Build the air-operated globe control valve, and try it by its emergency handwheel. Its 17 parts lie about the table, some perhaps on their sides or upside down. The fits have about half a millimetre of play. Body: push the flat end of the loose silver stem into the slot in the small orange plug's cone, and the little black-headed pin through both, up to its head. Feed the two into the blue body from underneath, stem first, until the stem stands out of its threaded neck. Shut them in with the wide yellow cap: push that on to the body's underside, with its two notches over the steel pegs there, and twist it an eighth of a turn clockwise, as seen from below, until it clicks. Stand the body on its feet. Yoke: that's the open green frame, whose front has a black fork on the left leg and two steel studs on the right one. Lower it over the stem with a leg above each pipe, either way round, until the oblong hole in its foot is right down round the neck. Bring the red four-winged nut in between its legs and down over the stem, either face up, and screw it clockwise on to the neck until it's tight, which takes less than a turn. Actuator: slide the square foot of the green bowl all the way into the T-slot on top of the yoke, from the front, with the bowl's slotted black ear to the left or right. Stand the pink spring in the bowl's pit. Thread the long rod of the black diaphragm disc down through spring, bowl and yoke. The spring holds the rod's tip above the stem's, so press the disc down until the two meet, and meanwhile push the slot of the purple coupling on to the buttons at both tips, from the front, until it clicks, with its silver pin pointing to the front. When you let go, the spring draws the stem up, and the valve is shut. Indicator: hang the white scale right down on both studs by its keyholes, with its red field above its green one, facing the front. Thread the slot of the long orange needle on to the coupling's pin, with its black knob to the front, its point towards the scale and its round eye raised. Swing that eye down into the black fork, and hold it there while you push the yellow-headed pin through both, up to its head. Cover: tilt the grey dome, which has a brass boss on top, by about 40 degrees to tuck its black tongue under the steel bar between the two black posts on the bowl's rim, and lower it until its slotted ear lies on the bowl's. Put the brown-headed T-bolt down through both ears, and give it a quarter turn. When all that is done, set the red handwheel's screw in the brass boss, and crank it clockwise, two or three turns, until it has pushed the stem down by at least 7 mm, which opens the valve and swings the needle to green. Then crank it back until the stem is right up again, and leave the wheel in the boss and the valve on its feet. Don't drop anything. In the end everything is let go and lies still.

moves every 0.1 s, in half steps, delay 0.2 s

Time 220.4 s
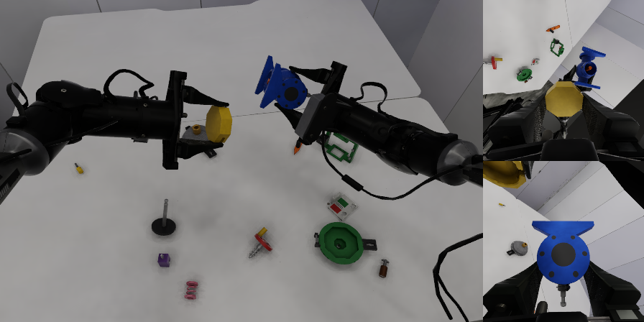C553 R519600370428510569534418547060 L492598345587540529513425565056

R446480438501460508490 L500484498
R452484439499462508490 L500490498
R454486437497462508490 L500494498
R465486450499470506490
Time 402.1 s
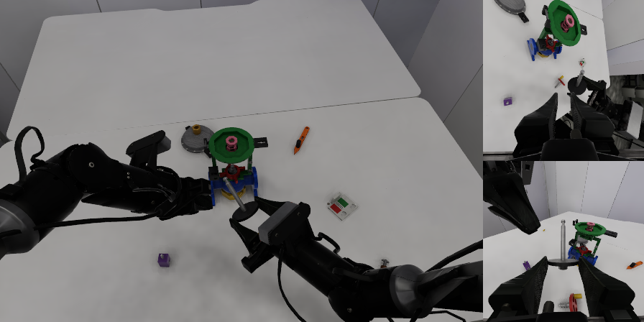C553 R501632324433525570572498570051 L483622321555578529583445491020

R497474528484512518490 L411512485512496521500
R501478524486512517490 L433512489510498517500
R505476527484514518490 L433514483508498519500
R507474529482516520490 L426516478508496521500
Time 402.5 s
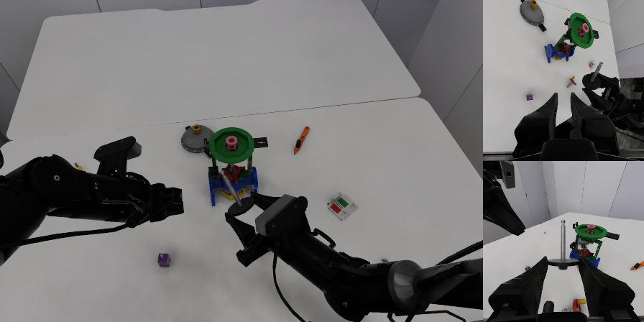C553 R499629327433524570573506568051 L470622319547581536588453490020

R507470533479516524490 L412516475509494525500
R507476527484514518490 L432514481508496519500
R505476525484512518490 L434516477508496521500
R505476527484514520490 L429518470508496523500
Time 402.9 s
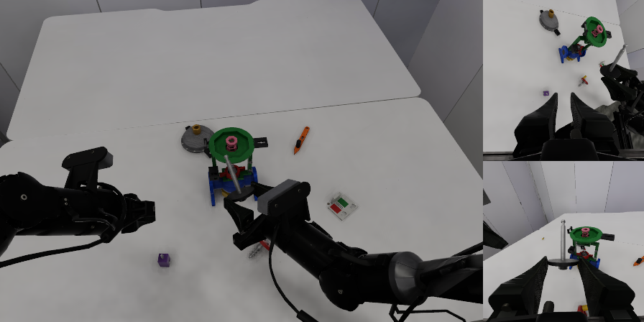C553 R499625330436524573576518562051 L459623316539583540592461492020

R507472529482514522490 L417518465507494527500
R508478523484512518490 L436516475506496521500
R508478523484512518490 L439516471504496523500
R507478525482512520490 L433520465503496524500
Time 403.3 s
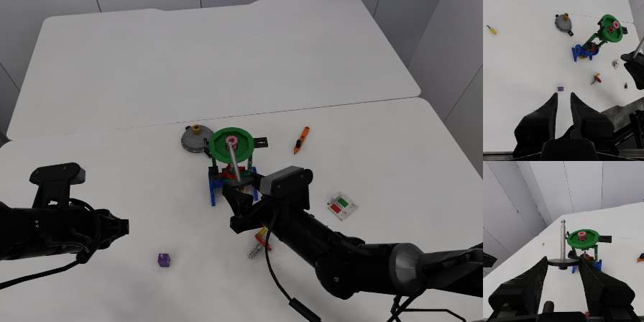C553 R499622334438524574578529556051 L448624311528585545596471494020

R507476527479514524490 L422522456505494529500
R508480521484512518490 L441520466504496523500
R506482519482512518490 L444520462502496522500
R506482521482512520490 L438522455501494526500
